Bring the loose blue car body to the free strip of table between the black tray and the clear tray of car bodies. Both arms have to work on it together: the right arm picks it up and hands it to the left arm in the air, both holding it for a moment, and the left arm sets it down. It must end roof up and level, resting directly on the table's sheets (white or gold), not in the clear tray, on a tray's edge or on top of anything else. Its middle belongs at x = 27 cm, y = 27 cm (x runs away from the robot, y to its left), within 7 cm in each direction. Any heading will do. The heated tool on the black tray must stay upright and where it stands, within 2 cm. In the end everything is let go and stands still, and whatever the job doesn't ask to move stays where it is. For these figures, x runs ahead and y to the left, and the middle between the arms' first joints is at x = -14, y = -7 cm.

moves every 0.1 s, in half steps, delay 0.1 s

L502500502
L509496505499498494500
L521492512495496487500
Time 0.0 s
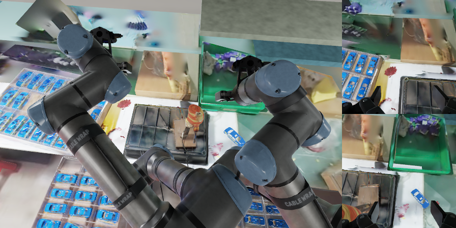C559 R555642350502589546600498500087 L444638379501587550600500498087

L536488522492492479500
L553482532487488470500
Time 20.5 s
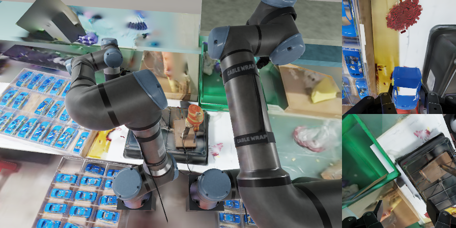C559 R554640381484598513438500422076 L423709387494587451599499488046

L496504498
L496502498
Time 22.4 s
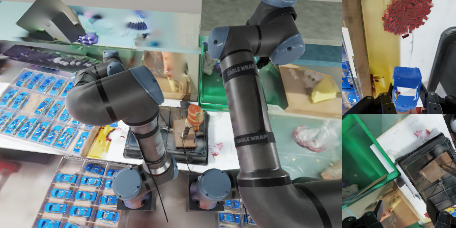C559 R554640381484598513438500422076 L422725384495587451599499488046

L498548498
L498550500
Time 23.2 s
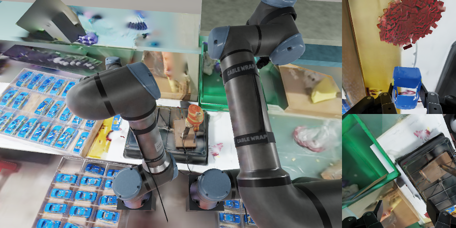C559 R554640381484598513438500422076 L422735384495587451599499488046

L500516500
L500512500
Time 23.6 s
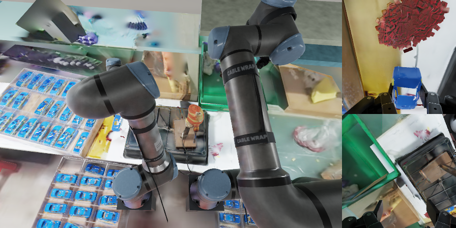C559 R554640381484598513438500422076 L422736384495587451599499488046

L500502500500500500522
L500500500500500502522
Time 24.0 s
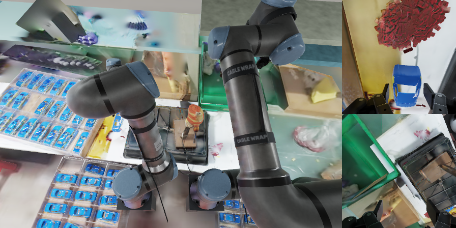C559 R554640381484598513438500422076 L422737384495587450599499488068

L500478500
L500468500
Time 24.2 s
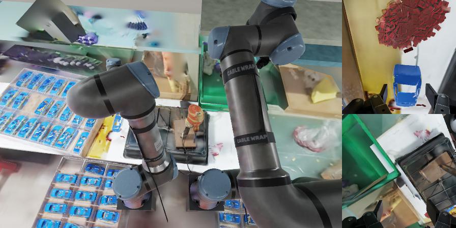C559 R554640381484598513438500422076 L422736384494587450599499488068

L500458502
L500454502
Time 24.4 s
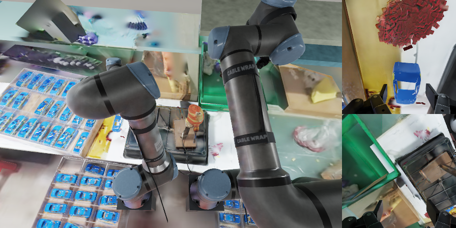C559 R554640381484598513438500422076 L422734384494587450599500488068

L500450502
L500450502
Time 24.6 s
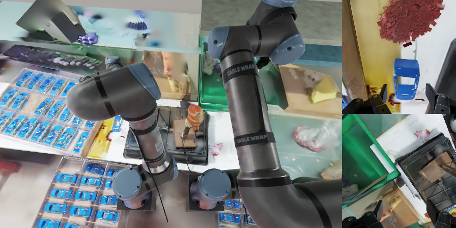C559 R554640381484598513438500422076 L422731384494587450599500488068

L500448502
L500448502
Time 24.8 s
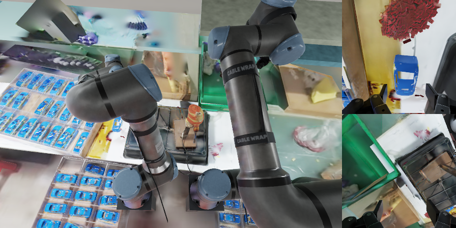C559 R554640381484598513438500422076 L422728384494587450599500488068

L500458502
L500470502
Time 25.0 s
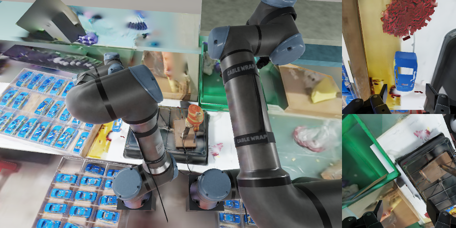C559 R554640381484598513438500422076 L422725384494587450599500488068

L500482500
L500490500
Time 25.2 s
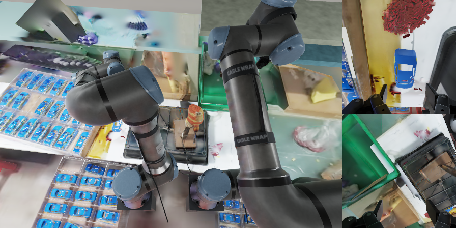C559 R554640381484598513438500422076 L422724384494587450599500488068

L500494500
hold
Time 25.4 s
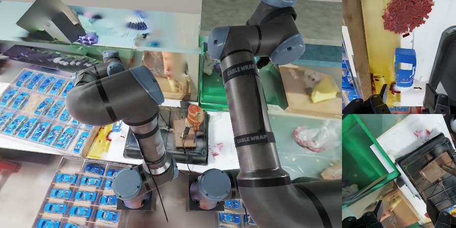C559 R554640381484598513438500422076 L422723384494587450599500488068

hold
hold
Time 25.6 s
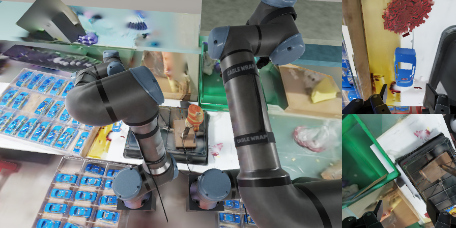C559 R554640381484598513438500422076 L422723384494587450599500488068

hold
hold
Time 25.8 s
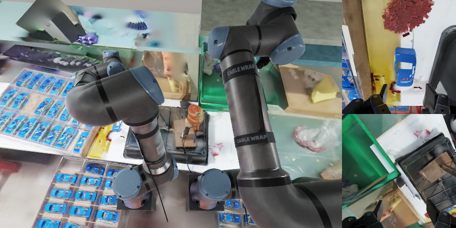C559 R554640381484598513438500422076 L422723384494587450599500488068

hold
hold
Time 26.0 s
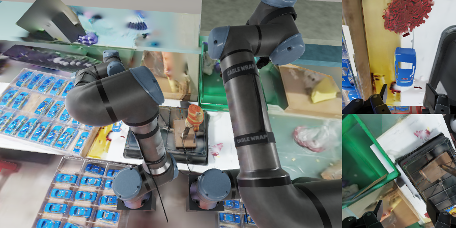C559 R554640381484598513438500422076 L422723384494587450599500488068

hold
hold
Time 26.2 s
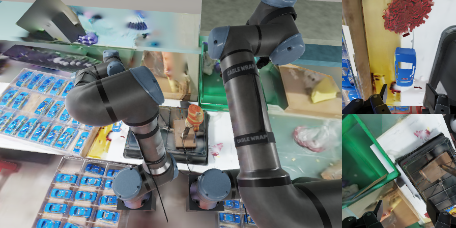C559 R554640381484598513438500422076 L422723384494587450599500488068

hold
hold
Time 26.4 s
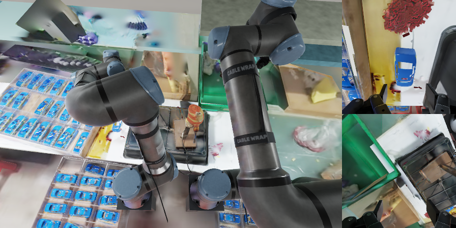C559 R554640381484598513438500422076 L422723384494587450599500488068

hold
hold
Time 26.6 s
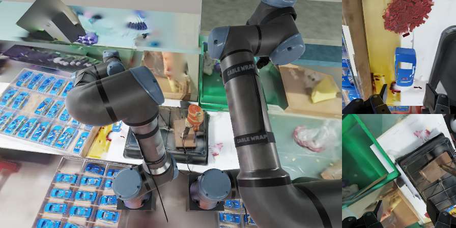C559 R554640381484598513438500422076 L422723384494587450599500488068

done
